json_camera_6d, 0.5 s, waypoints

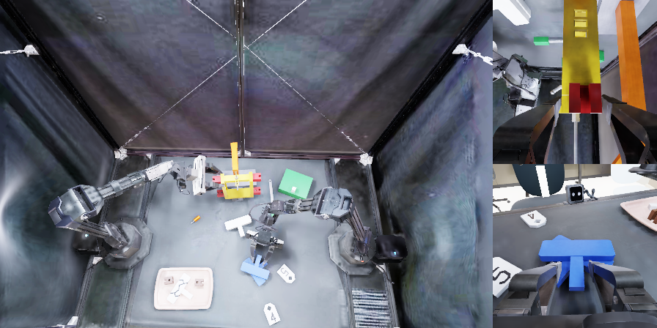R 48 390 1158, -28 96 0, -95 -28 16, 35. L -98 61 1134, 77 25 59, -6 -89 45, 42. Camera 1236, 0 -45 -89
{"right": {"position": [0.048, 0.390, 1.158], "rotation": [-0.153, -0.044, -0.987, -0.948, -0.276, 0.159], "gripper": 0.035}, "left": {"position": [-0.098, 0.061, 1.134], "rotation": [-0.639, 0.384, 0.666, -0.063, -0.890, 0.452], "gripper": 0.042}}

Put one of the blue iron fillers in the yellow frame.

{"right": {"position": [0.048, 0.385, 1.149], "rotation": [-0.149, -0.043, -0.988, -0.949, -0.276, 0.155], "gripper": 0.000}, "left": {"position": [-0.098, 0.061, 1.135], "rotation": [-0.639, 0.386, 0.665, -0.064, -0.889, 0.454], "gripper": 0.000}}
